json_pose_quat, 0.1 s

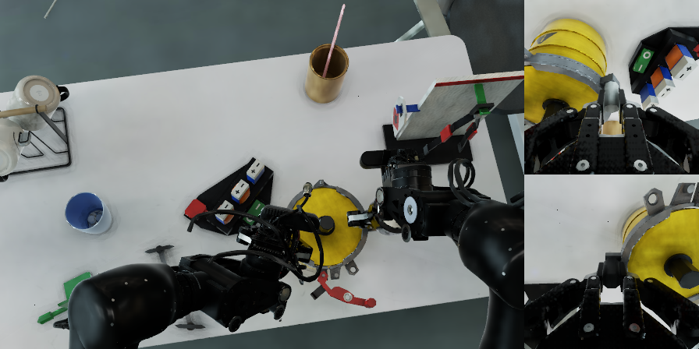R 356 -224 164, 7 0 -100, 8 100 0, 23. L 359 -40 165, 38 -18 -91, 43 90 0, 18. Camera 184 16 1219, 27 -4 -96, -14 -99 0
{"right": {"position": [0.356, -0.224, 0.164], "rotation": [0.036, 0.039, 0.999, -0.001], "gripper": 0.023}, "left": {"position": [0.359, -0.040, 0.165], "rotation": [0.211, 0.214, 0.953, -0.046], "gripper": 0.018}}

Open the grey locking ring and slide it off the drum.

{"right": {"gripper": 0.000}, "left": {"position": [0.359, -0.040, 0.164], "gripper": 0.000}}
